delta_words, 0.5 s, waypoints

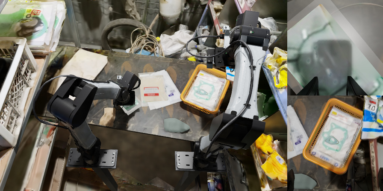R 289 571 526, 4 88 46, 100 -2 -5, 98. L -102 864 552, -1 91 42, 100 0 2, 33. Camera 883, -1 83 56, 100 1 0

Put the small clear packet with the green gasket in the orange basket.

R right 0 L right 85 up 1 near 146 tipaway 3 tipright 1 close 1
